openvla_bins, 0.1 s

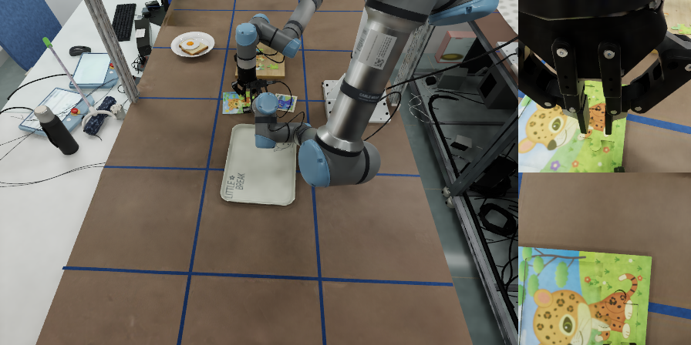R -48 -328 1400, 1 58 81, 99 -12 7, 20. L -17 -277 1392, -15 -13 98, 98 -18 12, 0. Camera 984, -1 -59 -81

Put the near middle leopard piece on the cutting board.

128 128 128 128 128 128 61 128 128 128 128 128 128 0
